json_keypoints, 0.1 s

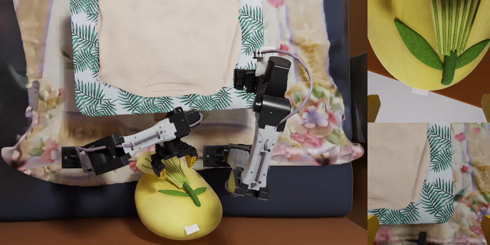R 278 -300 582, 47 0 -88, 2 -100 0, 94. L -32 -55 408, -88 -10 -47, 31 -87 -39, 93. Camera 155 -63 1782, -2 -1 -100, -1 -100 1
{"right": {"points": [222.1, -300.3, 688.0, 277.1, -242.9, 581.6, 279.1, -356.9, 582.2]}, "left": {"points": [72.9, -42.6, 464.5, -14.7, -104.0, 386.2, -49.7, -6.1, 429.7]}}

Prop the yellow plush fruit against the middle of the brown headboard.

{"done": true}
